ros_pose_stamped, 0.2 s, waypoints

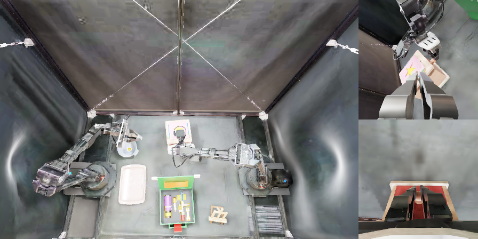R 170 -16 58, 37 3 -93, -10 99 -1, 6. L 172 203 244, -4 -94 -34, -64 28 -72, 0. Camera -204 20 1248, 43 -2 -90, 0 -100 2
right_pose: {position: {x: 0.1697, y: -0.0157, z: 0.0584}, orientation: {x: -0.052, y: 0.981, z: 0.003, w: 0.187}}
right_gripper: {position: 0.0059}
left_pose: {position: {x: 0.1720, y: 0.2025, z: 0.2437}, orientation: {x: 0.266, y: -0.773, z: 0.536, w: 0.212}}
left_gripper: {position: 0.0000}

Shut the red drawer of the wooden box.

right_pose: {position: {x: 0.1767, y: -0.0115, z: 0.0642}, orientation: {x: -0.050, y: 0.981, z: 0.010, w: 0.186}}
right_gripper: {position: 0.0051}
left_pose: {position: {x: 0.1729, y: 0.2022, z: 0.2442}, orientation: {x: 0.265, y: -0.773, z: 0.538, w: 0.206}}
